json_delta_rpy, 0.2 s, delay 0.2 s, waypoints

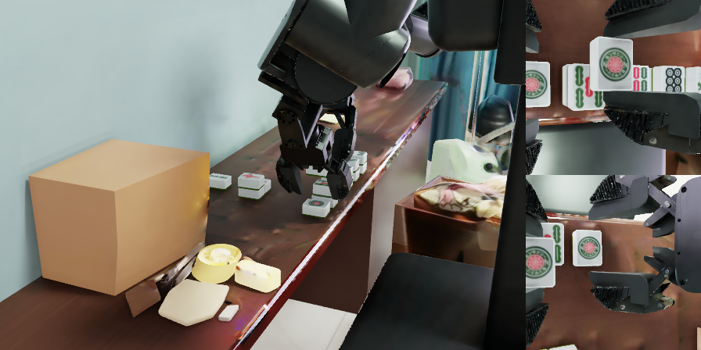R 220 13 75, 0 48 -88, 100 0 0, 45. L 201 78 41, -1 -49 -87, -100 0 1, 61. Camera -135 1104 478, 38 -86 -35, -92 -40 0

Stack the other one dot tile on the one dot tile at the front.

{"right": {"position": {"x": -18.0, "y": 59.5, "z": -12.8}, "rotation": {"roll": 0.1, "pitch": 0.3, "yaw": 1.0}, "grip": 0.40}, "left": {"position": {"x": 19.1, "y": 58.9, "z": 13.4}, "rotation": {"roll": 0.4, "pitch": -0.5, "yaw": 0.1}, "grip": 0.75}}
